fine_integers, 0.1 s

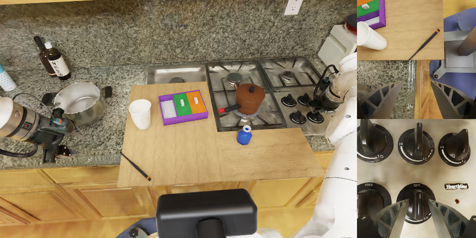R 568 -567 34, 31 -15 -94, 1 -99 16, 31. L 340 314 208, 24 -34 -91, -97 -4 -24, 43. Camera -21 27 722, 65 -1 -76, -4 -100 -3
56791,-56684,3444,29474,496,4697,3130,33972,31428,20799,21115,-21281,6482,4329

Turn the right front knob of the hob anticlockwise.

56810,-56677,3541,29559,470,4723,2590,33956,31416,20774,21120,-21282,6474,4356
